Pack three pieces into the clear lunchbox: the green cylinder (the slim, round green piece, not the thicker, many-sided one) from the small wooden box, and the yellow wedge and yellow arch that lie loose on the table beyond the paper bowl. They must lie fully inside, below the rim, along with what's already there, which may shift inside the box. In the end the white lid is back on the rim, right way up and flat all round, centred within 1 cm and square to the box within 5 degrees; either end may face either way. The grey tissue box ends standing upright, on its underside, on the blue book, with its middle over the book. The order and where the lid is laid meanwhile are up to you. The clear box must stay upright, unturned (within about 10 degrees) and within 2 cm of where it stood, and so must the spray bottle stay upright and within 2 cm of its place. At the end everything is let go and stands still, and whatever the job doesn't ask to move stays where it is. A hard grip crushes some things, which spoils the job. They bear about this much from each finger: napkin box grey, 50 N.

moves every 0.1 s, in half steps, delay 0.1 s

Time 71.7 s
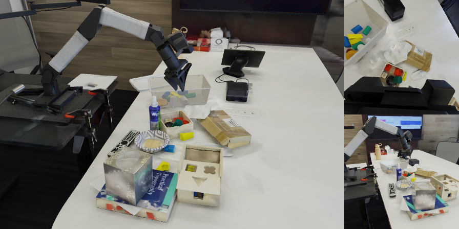C530 R509629522547587515567476429041

R489538427485486514500
R485540416485486514500
R489540430487490513500
R486540425487490513500
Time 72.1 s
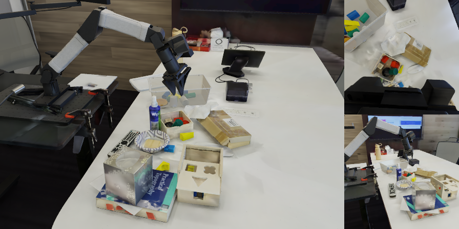C530 R506629511542590512572476435041

R480540423485488514500
R474540413483486515500
R481538425484490512500
R481540421484490512500
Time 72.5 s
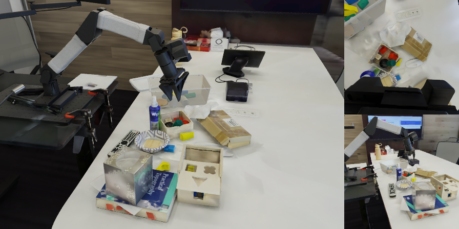C530 R503630503538592510576475440041

R476542421483490515500
R470544411481488518500
R477540423484492516500
R478544420483492515500
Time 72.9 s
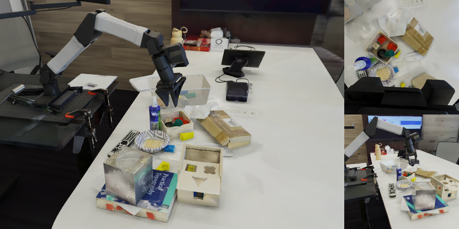C530 R499631492533594507580475445041

R477546418483490515500
R470552411483490515500
R474550425486492515500
R472560426488494514500
